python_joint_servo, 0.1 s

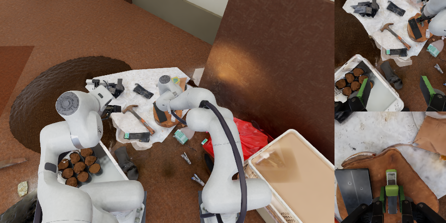R joints 7 72 21 -67 -37 140 21, 715 31 82, 14 -1 -99, 33 -94 6, 25. L joints 4 -62 6 -159 0 126 10, 353 286 590, 48 -2 -88, -2 -100 1, 88. Camera -130 7 1369, 52 1 -86, -1 -100 -2
right.servo_j([0.115, 1.262, 0.373, -1.163, -0.640, 2.437, 0.372])
right.gripper.move(0.025)
left.servo_j([0.078, -1.077, 0.099, -2.782, -0.003, 2.192, 0.175])
left.gripper.move(0.088)

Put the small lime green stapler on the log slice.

right.servo_j([0.101, 1.230, 0.385, -1.199, -0.632, 2.433, 0.367])
right.gripper.move(0.034)
